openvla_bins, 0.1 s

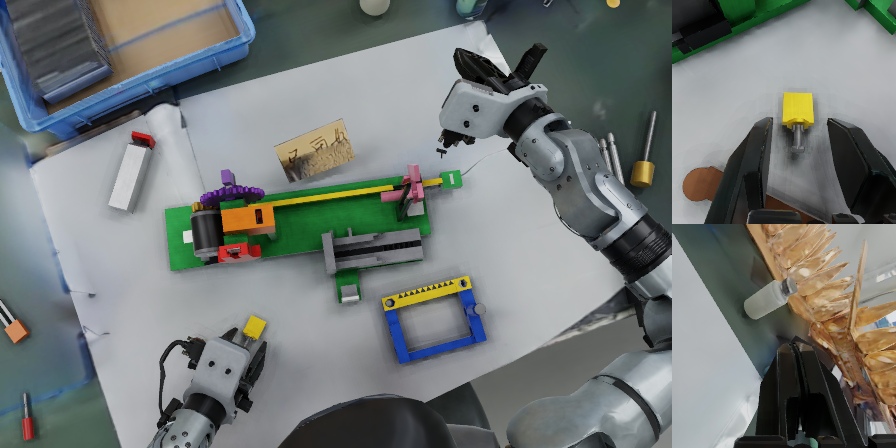R 144 -189 698, -49 -72 49, 34 -68 -65, 0. L -113 151 790, 33 -56 76, 90 42 -9, 36. Camera 824, 0 -18 -98

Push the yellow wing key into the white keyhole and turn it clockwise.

128 128 128 128 128 128 0 128 127 129 128 128 128 113
